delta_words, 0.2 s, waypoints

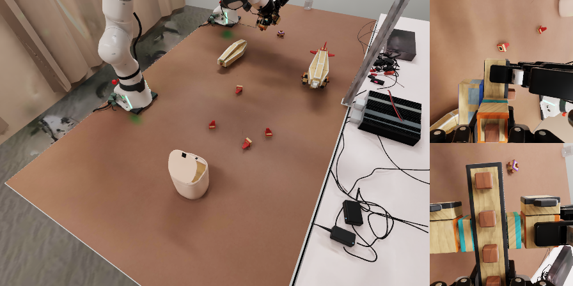R 296 558 1250, 56 69 46, 54 -73 43, 32. L 293 524 1310, -55 69 -47, -47 -73 -50, 32. Camera 848, -3 78 62, 100 3 0

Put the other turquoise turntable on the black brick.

R left 5 down 9 near 1 tipleft 1 close 32 L left 2 down 5 near 1 tipaway 1 cw 1 tipright 1 close 32
